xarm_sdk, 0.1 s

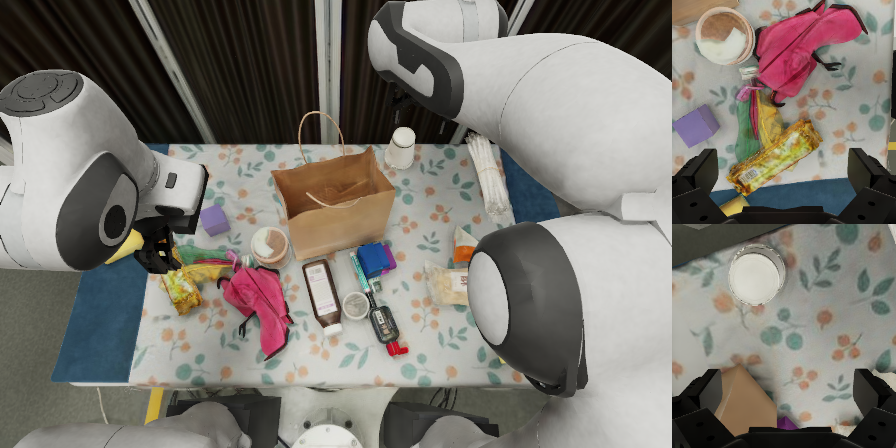R 622 -157 218, -13 -2 -99, -27 -96 6, 85. L 322 252 290, -4 0 -100, -100 2 4, 85. Camera 115 -19 878, 38 3 -92, 5 -100 -1
right.set_servo_cartesian([621.7, -157.3, 218.4, 176.8, 6.7, -16.2])
right.set_gripper_position(849)
left.set_servo_cartesian([322.4, 252.0, 290.5, 177.5, 0.2, -91.0])
left.set_gripper_position(849)

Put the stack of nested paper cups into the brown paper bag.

right.set_servo_cartesian([689.4, -141.4, 160.9, 179.1, 11.5, 5.6])
